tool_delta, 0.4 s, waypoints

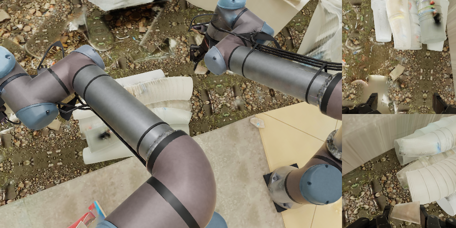R 290 1043 473, -6 95 -31, -98 0 20, 47. L -264 957 276, 0 100 0, 25 0 -97, 87. Camera 1251, 16 95 27, 99 -16 0

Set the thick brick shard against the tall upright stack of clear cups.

R458646560512500465460 L500500500500500500501
